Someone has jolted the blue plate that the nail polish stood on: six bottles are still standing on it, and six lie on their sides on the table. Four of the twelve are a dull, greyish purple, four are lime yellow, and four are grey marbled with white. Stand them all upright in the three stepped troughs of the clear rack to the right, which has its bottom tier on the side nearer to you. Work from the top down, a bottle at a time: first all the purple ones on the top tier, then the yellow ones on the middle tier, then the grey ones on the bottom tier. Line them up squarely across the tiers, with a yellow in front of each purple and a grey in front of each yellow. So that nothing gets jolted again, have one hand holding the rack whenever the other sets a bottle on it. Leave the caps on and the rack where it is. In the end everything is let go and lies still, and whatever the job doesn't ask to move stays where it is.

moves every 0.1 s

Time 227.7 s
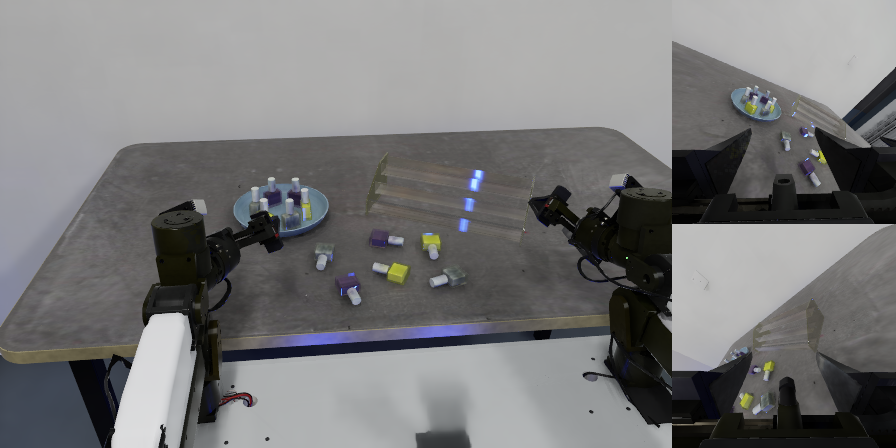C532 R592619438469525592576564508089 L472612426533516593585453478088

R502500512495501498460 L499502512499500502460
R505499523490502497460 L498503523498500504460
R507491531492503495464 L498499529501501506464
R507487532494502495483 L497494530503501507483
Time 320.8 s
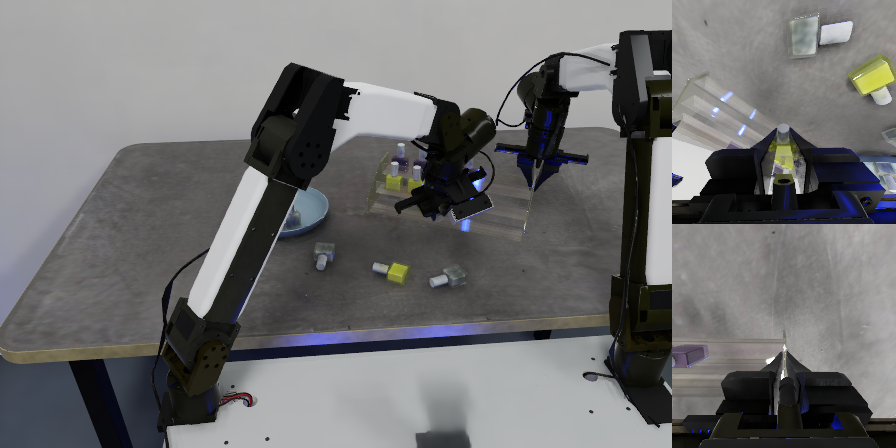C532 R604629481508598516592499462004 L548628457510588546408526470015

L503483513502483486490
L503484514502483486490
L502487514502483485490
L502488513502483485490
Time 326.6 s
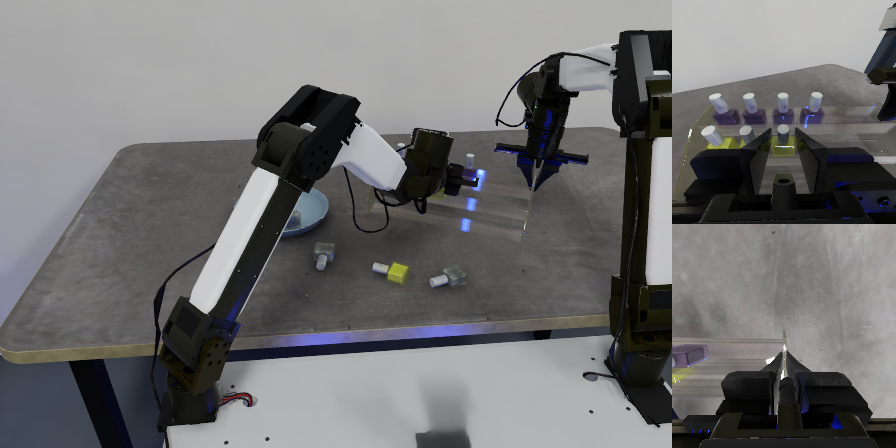C532 R604629481508598516592499462004 L557624493535537586592501462032

hold
hold
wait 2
L496490492498500500500
L492479484497500499500
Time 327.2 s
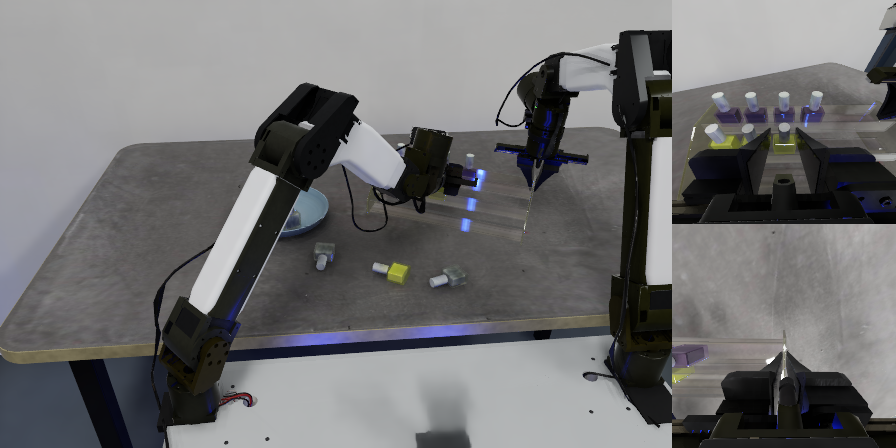C532 R604629481508598516592499462004 L556622492535539586593501462034

L489480478492499496500
L488490475486498493500
L485504473482497493500
L484509473481497492500
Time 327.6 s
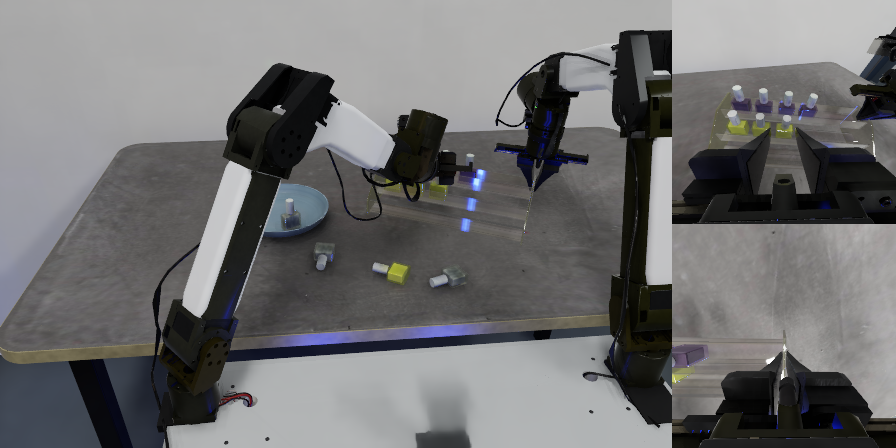C532 R604629481508598516592499462004 L551617484535547581593490466034

L483509474481496492500
L483508475481495492500
L483509474481495493500
L483509474482494493500
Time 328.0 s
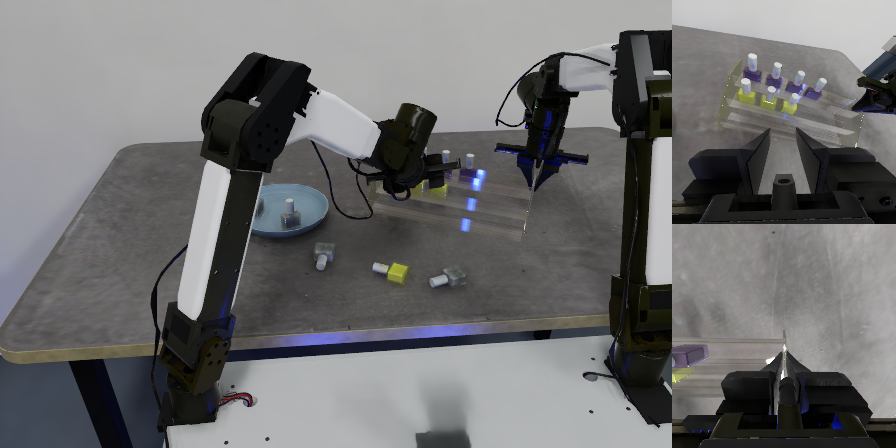C532 R604629481508598516592499462004 L545619475535561571593474476034

L482510474482493493500
L482510474482493494500
L482510474482492494500
L482509474482492494500
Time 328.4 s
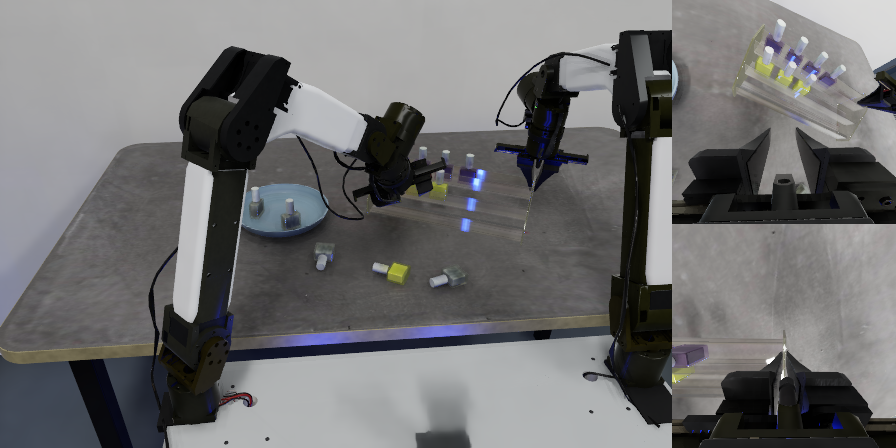C532 R604629481508598516592499462004 L537622465534573559592461495034

L482509474482491495500
L482509474482491495500
L481510473482490496500
L481510474483490496500
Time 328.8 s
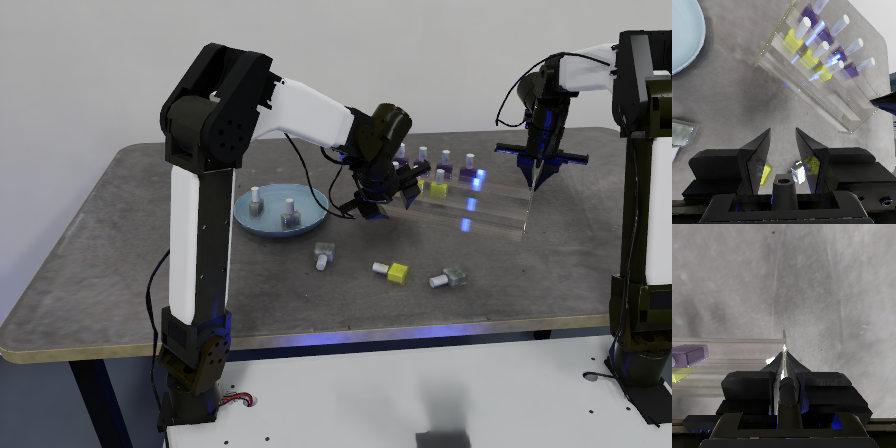C532 R604629481508598516592499462004 L530625457532583546589457515034

L484509477483489497500
L487507481483489497500
L490505485483488497500
L493503488484488497500
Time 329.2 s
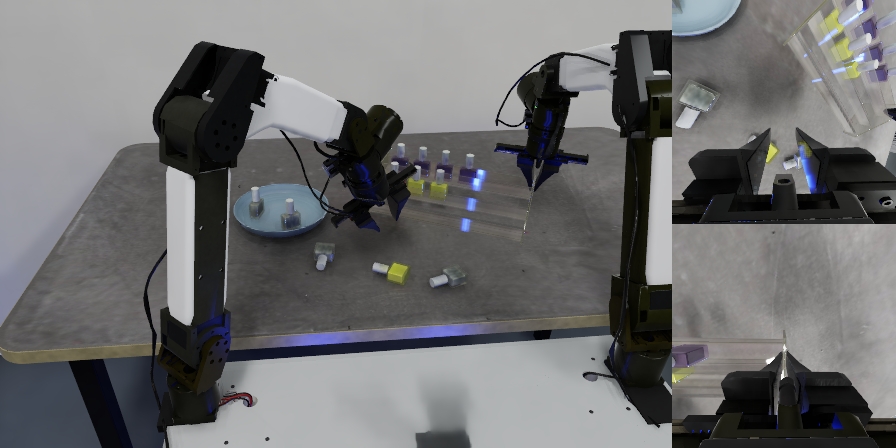C532 R604629481508598516592499462004 L526628451530589533583458537034

L494503489484488498500
L493503489483488498500
L493503489483488499500
L493503489484488500500
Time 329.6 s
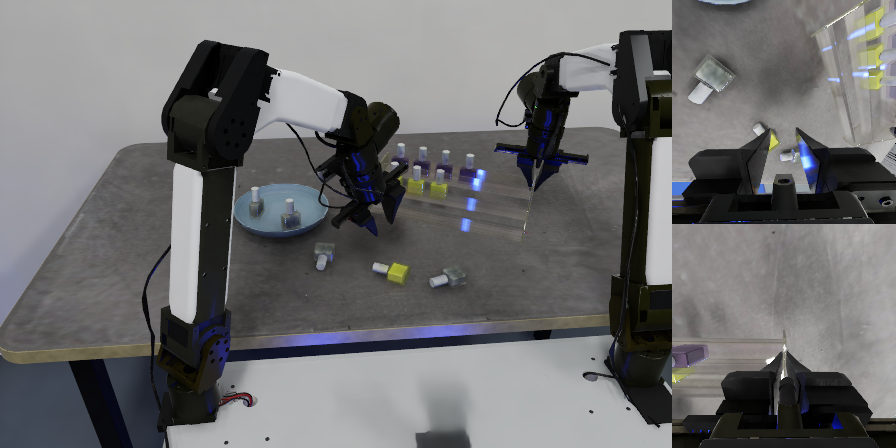C532 R604629481508598516592499462004 L524629449528594520574466557034

L493503488484487500500
L493503488484487500500
L493503488484486500500
L493503488484486501500
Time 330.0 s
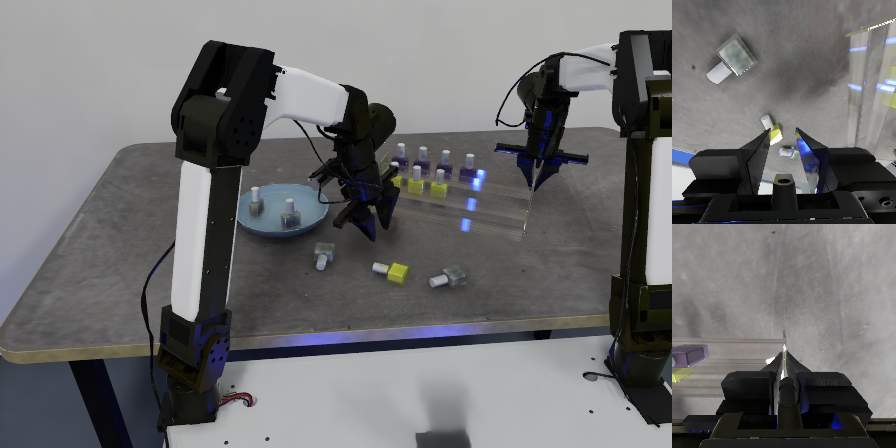C532 R604629481508598516592499462004 L522630446527596509565476572034

L493502489484487502500
L493502488484487502500
L494501490489491502500
L495501490490491502500
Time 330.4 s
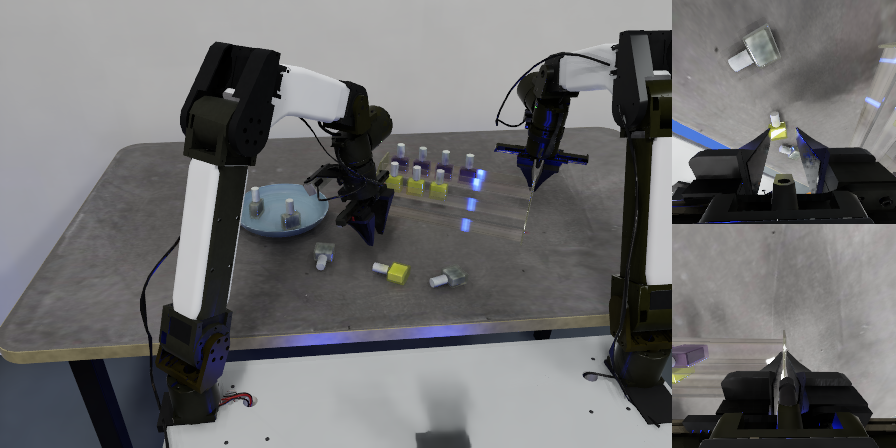C532 R604629481508598516592499462004 L520631444525597496552490585034

L495501490488489502500
L494501491490492502500
L496500493494496501500
L498499495497499501500
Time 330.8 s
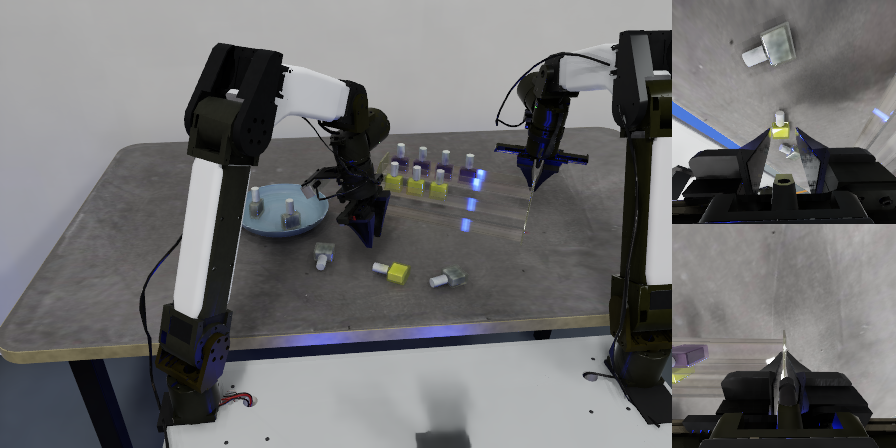C532 R604629481508598516592499462004 L519632443525596490544498590034

L498499496
L498500495
L498500495
L498500497
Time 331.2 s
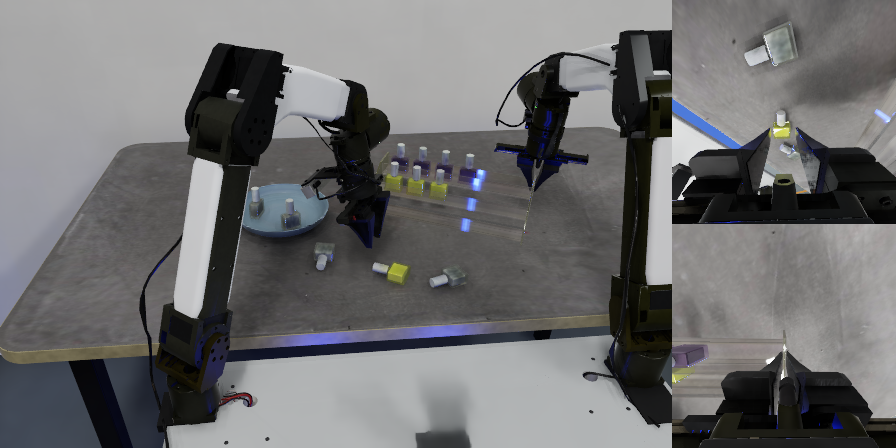C532 R604629481508598516592499462004 L519632442524596489544499590034

L499500497
hold
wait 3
L502509499
L504518497
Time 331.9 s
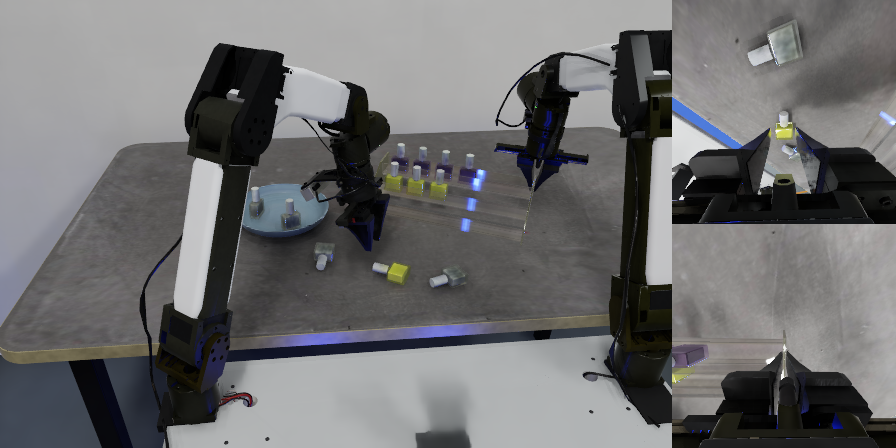C532 R604629481508598516592499462004 L519634441524596488544500590034

L507523498
L508524500
L507520501
L505516501
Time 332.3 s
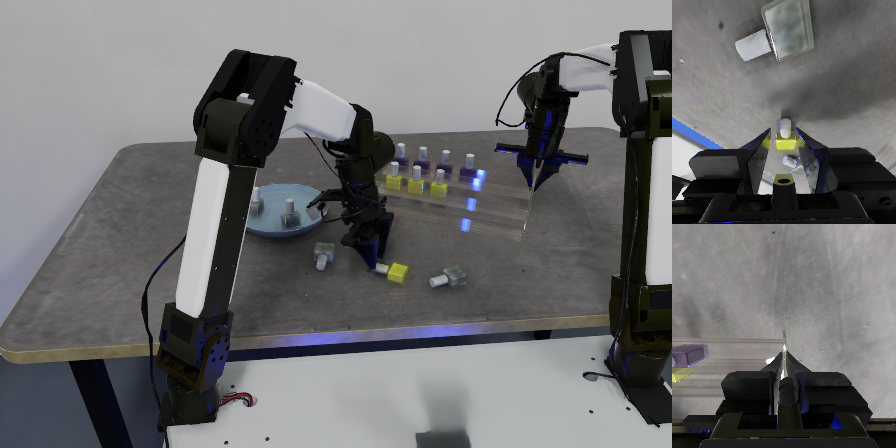C532 R604629481508598516592499462004 L521642440523596488544501590034

L504512502
L503510502
L503507501
L502506501
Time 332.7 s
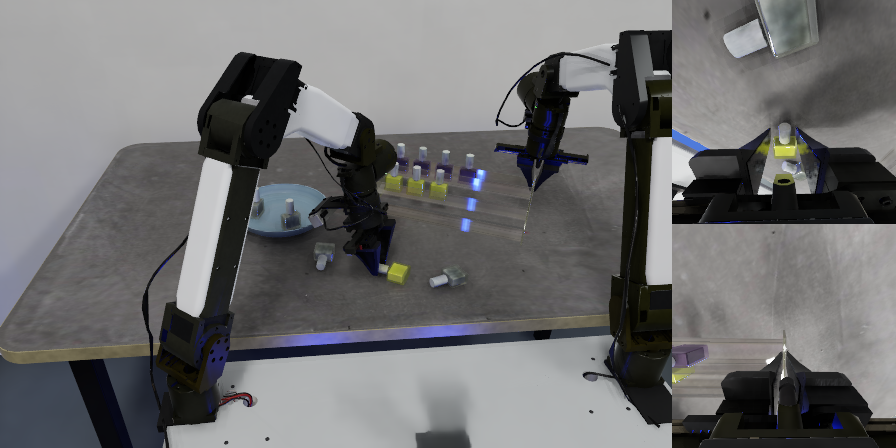C532 R604629481508598516592499462004 L522645440524596488544500590034

L501504501501500500474
L500503502501500500474
L501501502501500500486
L501501502500500500492
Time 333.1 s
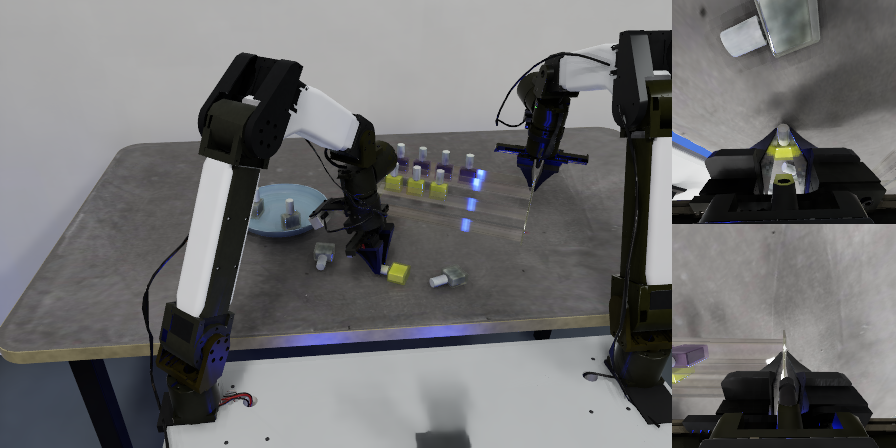C532 R604629481508598516592499462004 L522645440524596488544500590016

L500501502500500500492
L500501501500500500492
L503489504503503500490
L506476508506505499490
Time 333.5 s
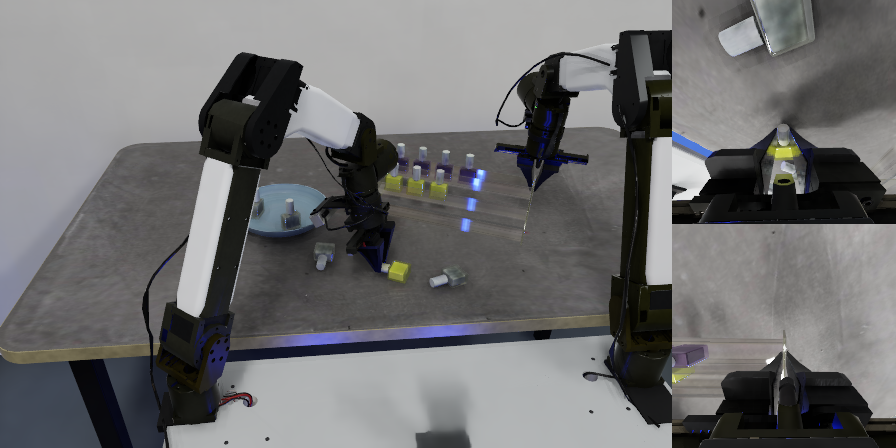C532 R604629481508598516592499462004 L523643441524597490546498589016

L511466512510509498490
L514463515513512498490
L508477510509509500490
L502491503504504501490
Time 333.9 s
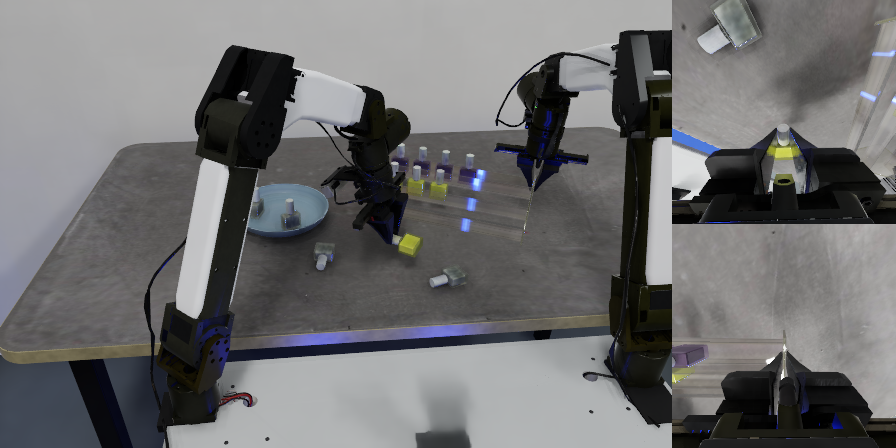C532 R604629481508598516592499462004 L527633445526597499554487583016

L498499500
hold
hold
hold
hold
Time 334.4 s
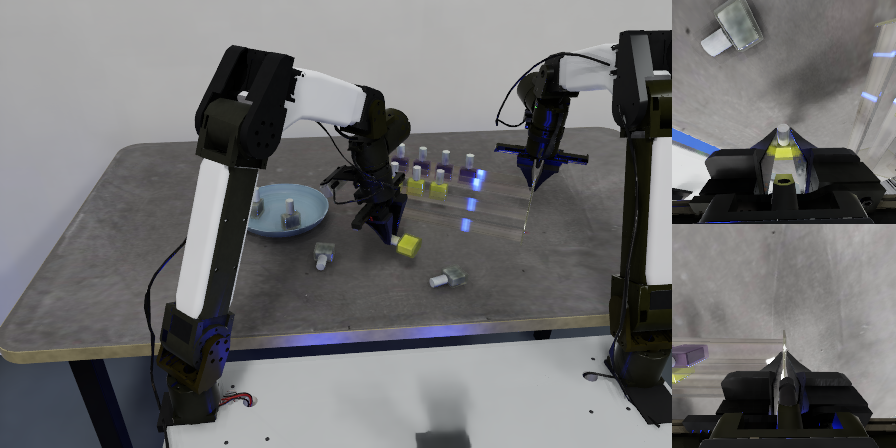C532 R604629481508598516592499462004 L527633445525597499555487582016

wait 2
L502496503502502499490
L504493505504504499490
L508490508507507499490
L510488511509509499490
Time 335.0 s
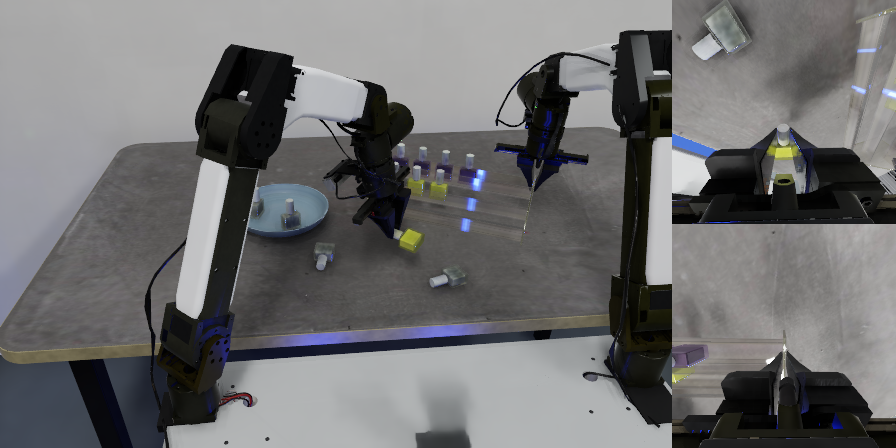C532 R604629481508598516592499462004 L529630447525597503560482578016

L513485514513511499490
L515484517516513499490
L517484518517514499490
L516484519517514500490
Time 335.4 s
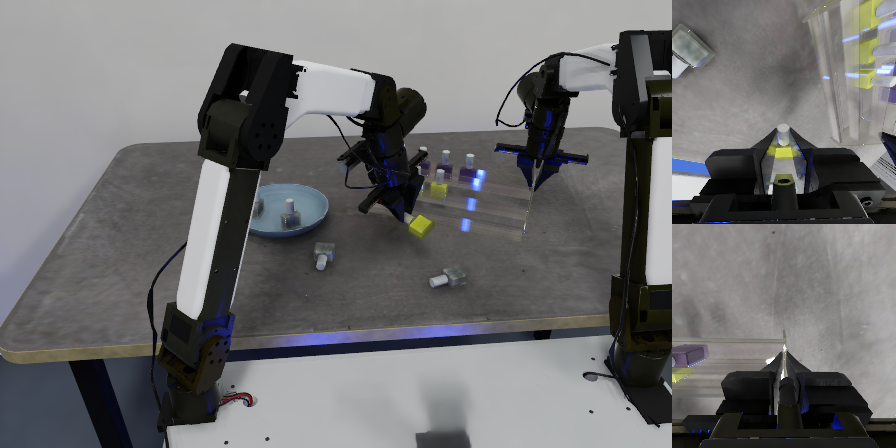C532 R604629481508598516592499462004 L534625451527595514570470565016

L516485520518514500490
L516486520518513501490
L517486520518513501490
L517486520519513501490
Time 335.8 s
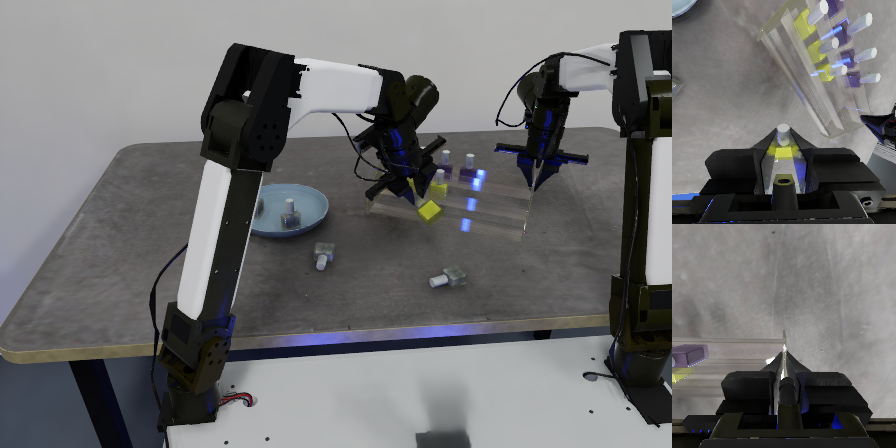C532 R604629481508598516592499462004 L540619458530590531581459541016

L517488520519513502490
L517488521519512502490
L517488521519512502490
L518486521520511502490
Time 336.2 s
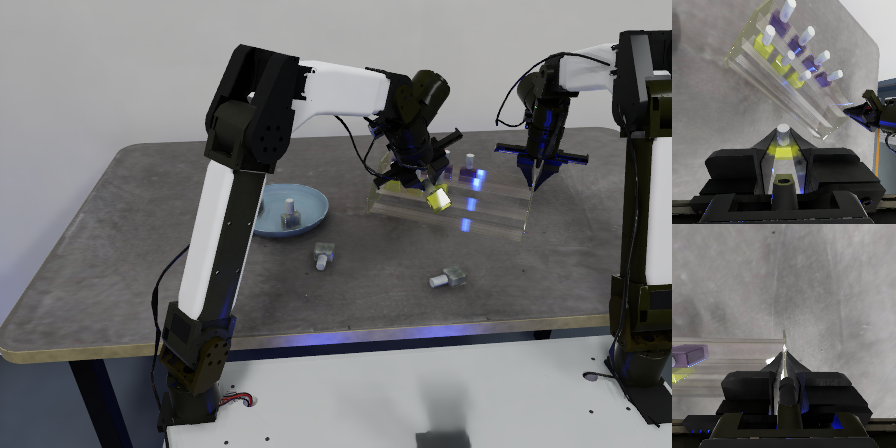C532 R604629481508598516592499462004 L545615464533584544587455521015

L518486521520511503490
L519488521520510504490
L518489521520509504490
L519487522521509504490
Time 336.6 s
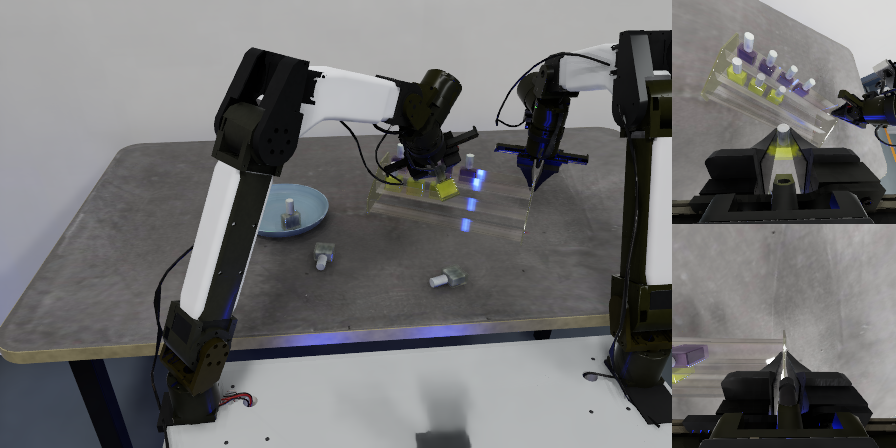C532 R604629481508598516592499462004 L552611470535574558591458498015

L519487522521509504490
L519489522521508505490
L519488521522507505490
L519489521522506505490
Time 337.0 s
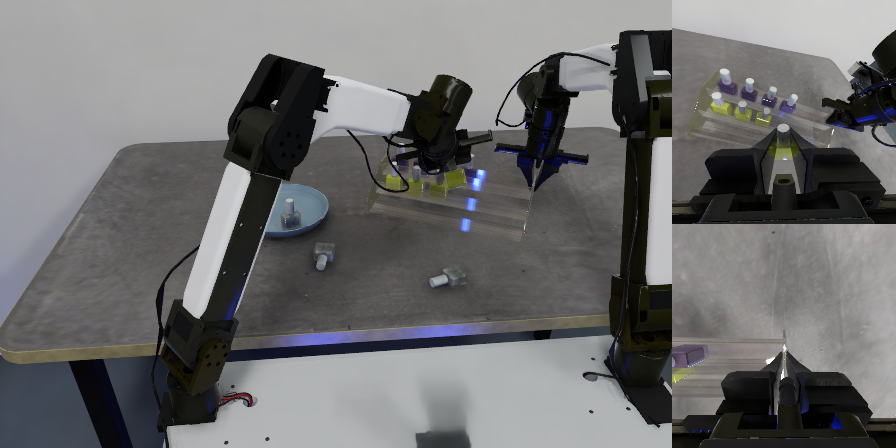C532 R604629481508598516592499462004 L558608477537561570592468479015

L519491521522505506490
L518495521522505506490
L517499519522504506490
L515501518522503506490
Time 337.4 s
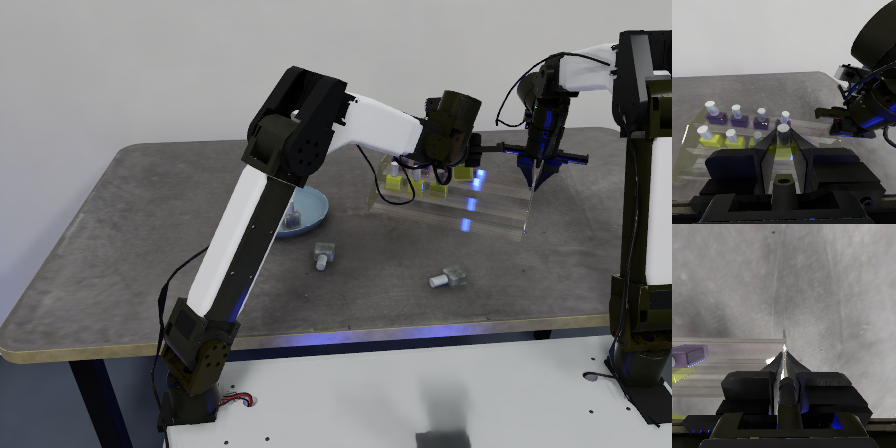C532 R604629481508598516592499462004 L565608485537542583593486465015

L512508513519502506490
L510512510517502505490
L506515507512501502490
L504516504507500500490
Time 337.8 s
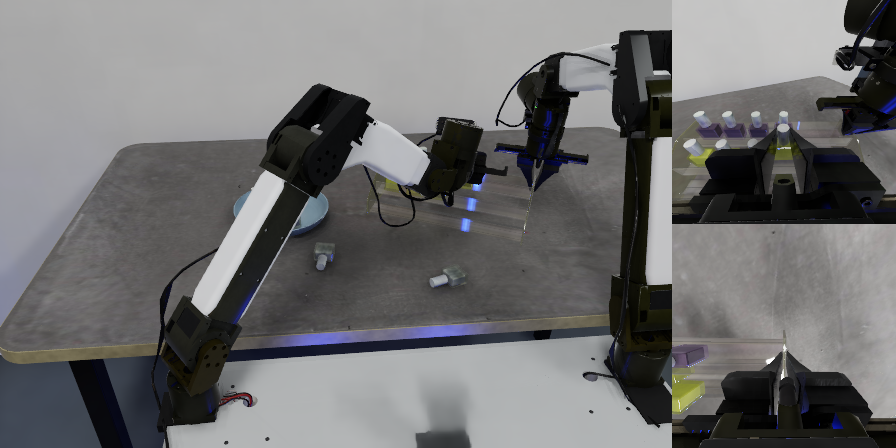C532 R604629481508598516592499462004 L568615488536531588593499462015

L502514503505500499490
L502512502504500499490
L502511501503501499490
L502509501
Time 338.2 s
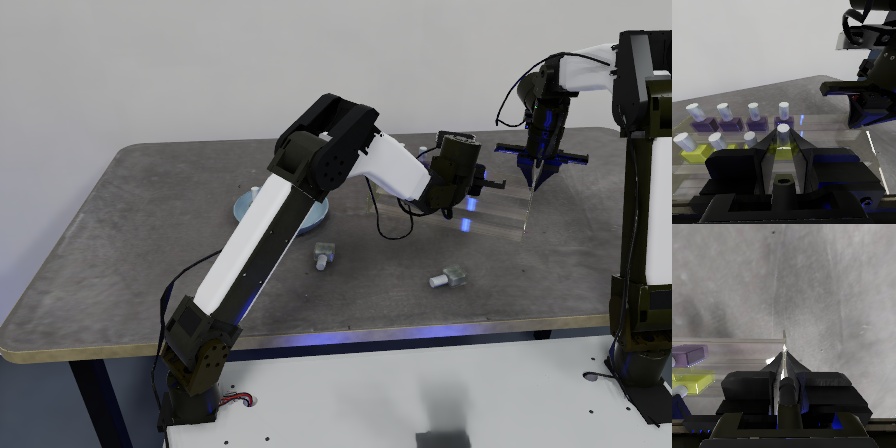C532 R604629481508598516592499462004 L568620488536528589593502462015

L502507501502500499490
L502506501
L501506501
L501506500
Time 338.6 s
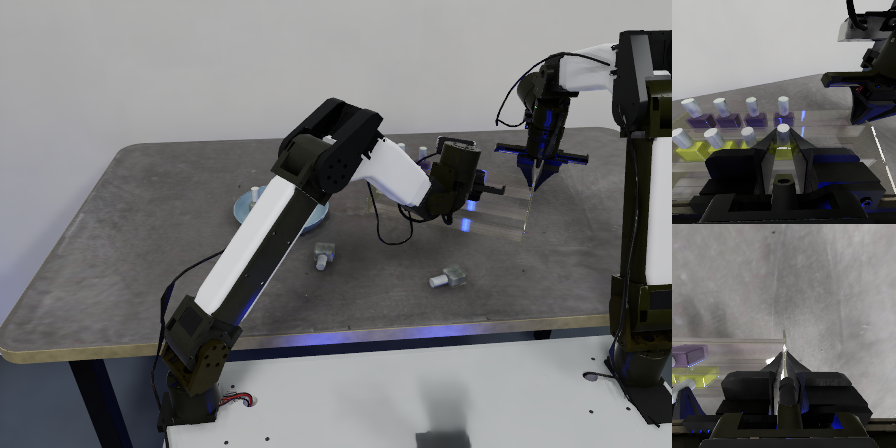C532 R604629481508598516592499462004 L568623488536528589593502462015

L501506500
L501504500
hold
hold
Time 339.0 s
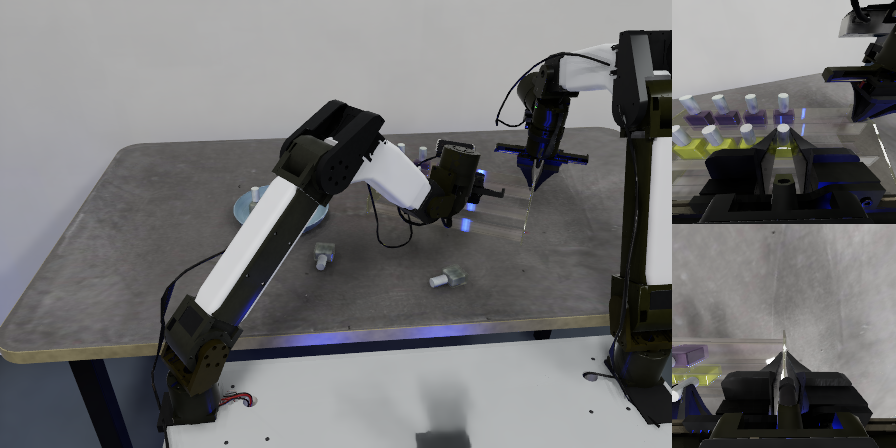C532 R604629481508598516592499462004 L568624488536527589593502462015

hold
hold
hold
hold
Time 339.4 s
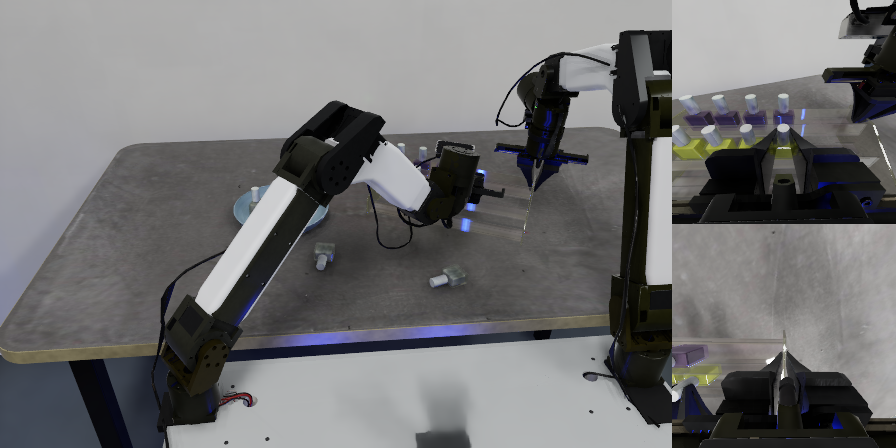C532 R604629481508598516592499462004 L568624488536527590593502462015

hold
L501501500500501500519
L501500500500501500519
L500500500500501500513
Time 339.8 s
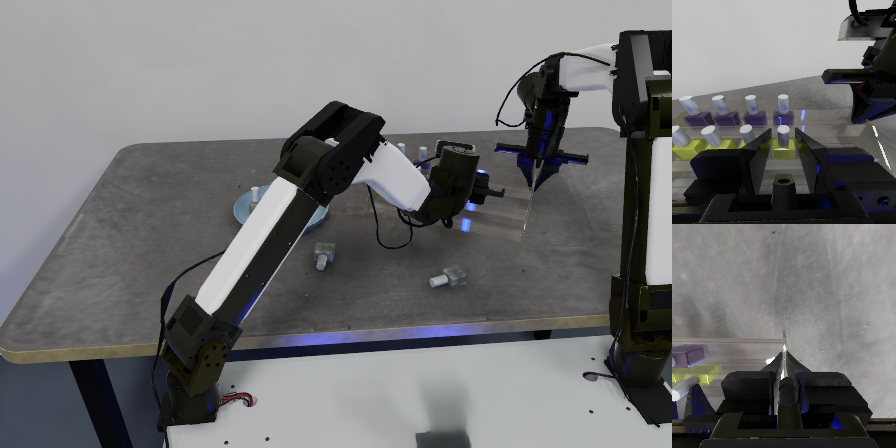C532 R604629481508598516592499462004 L568624488536526590593501462032

hold
hold
hold
hold
L494489493499499500500
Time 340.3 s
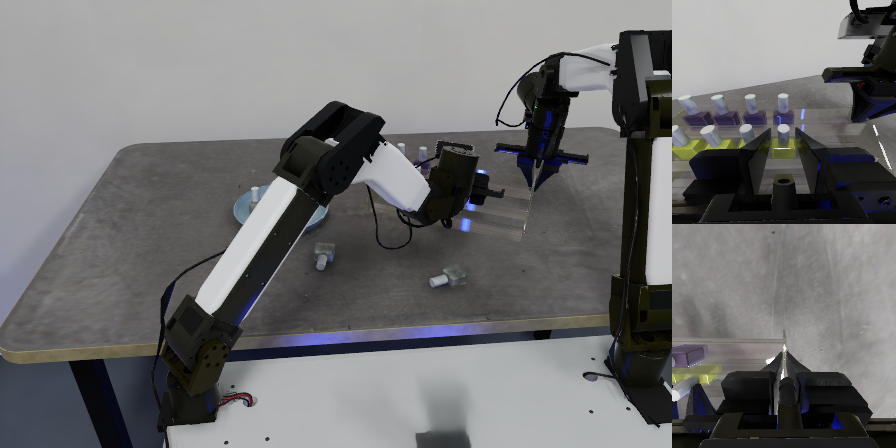C532 R604629481508598516592499462004 L568624488536526589592502462033

L489479486498498500500
L482478487496495498505
L475487492493492497505
L469500497490490498500
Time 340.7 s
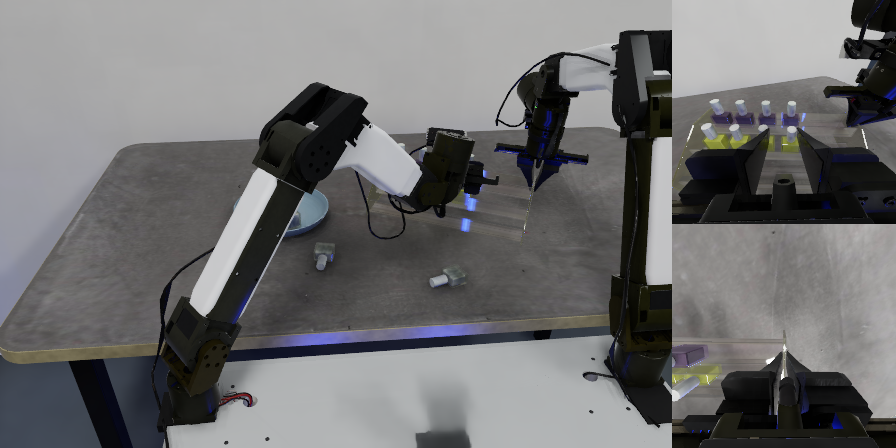C532 R604629481508598516592499462004 L561617484532531589594498467037

L466503500490490498500
L466502500490489498500
L467501500491489498500
L467502500491489498500
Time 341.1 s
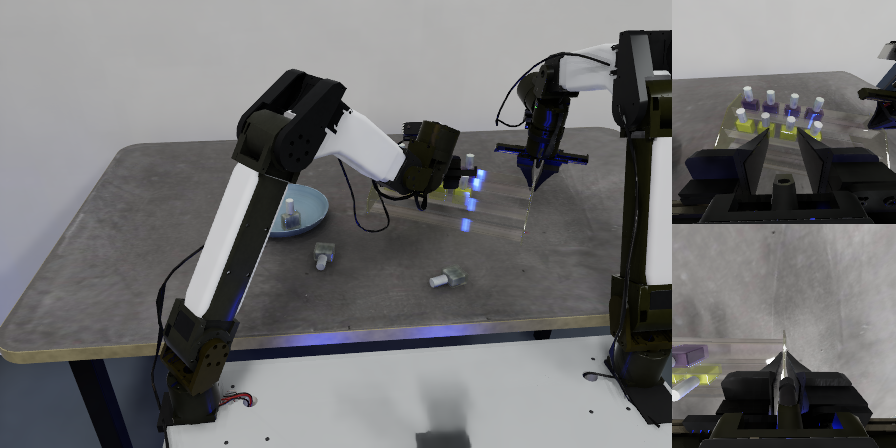C532 R604629481508598516592499462004 L549617484522541588597492479037

L467503500491489498500
L466503500492488498500
L466502500492488499500
L466503500493488499500
